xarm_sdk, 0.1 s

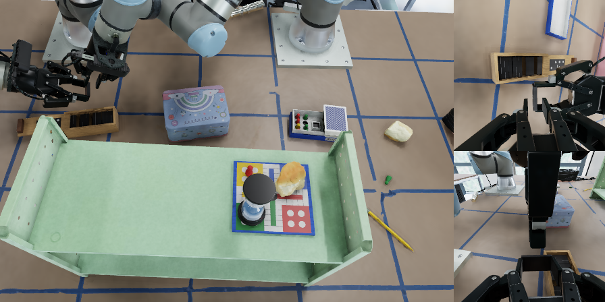R 304 -306 88, -16 85 -50, 98 18 0, 47. L 300 -276 118, 9 -49 -87, 16 -85 50, 26. Camera 889 38 807, -49 5 -87, 1 100 5
right.set_servo_cartesian([304.2, -306.5, 88.5, 180.0, -60.2, 100.3])
right.set_gripper_position(455)
left.set_servo_cartesian([299.6, -276.0, 118.2, 150.0, 0.2, 10.3])
left.set_gripper_position(255)

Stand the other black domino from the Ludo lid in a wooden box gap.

right.set_servo_cartesian([304.5, -306.7, 88.7, 180.0, -60.2, 100.3])
right.set_gripper_position(65)
left.set_servo_cartesian([300.7, -287.3, 100.1, 149.8, 0.5, 10.6])
left.set_gripper_position(249)
